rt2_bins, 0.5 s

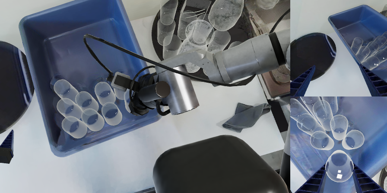R 359 35 159, 25 39 -89, 83 -56 -1, 52. L 339 422 268, 77 -29 -58, -36 -93 -2, 103. Camera 130 58 1013, 25 -7 -97, -26 -97 0

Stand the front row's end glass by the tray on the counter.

0 124 109 196 128 128 128 148 128 128 128 128 128 128 0
